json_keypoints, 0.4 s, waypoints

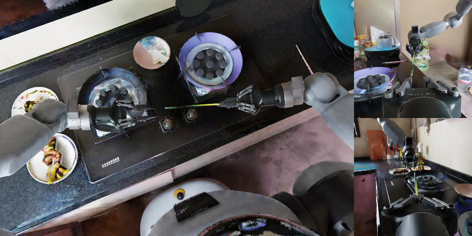R 319 -216 143, 33 91 -25, 94 -34 -1, 2. L 377 -9 151, -29 -94 -18, -96 29 1, 26. Camera 112 21 952, 26 -11 -96, -40 -92 0
{"right": {"points": [279.4, -325.3, 173.0, 308.6, -212.3, 142.7, 329.6, -220.1, 142.4]}, "left": {"points": [411.6, 103.5, 172.2, 355.3, -2.8, 150.9, 399.1, -16.0, 150.5]}}

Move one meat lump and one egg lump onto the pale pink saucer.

{"right": {"points": [285.3, -315.6, 178.9, 311.9, -202.1, 148.8, 330.9, -208.3, 148.7]}, "left": {"points": [418.8, 97.5, 166.5, 359.5, -7.3, 146.0, 403.2, -21.8, 145.7]}}
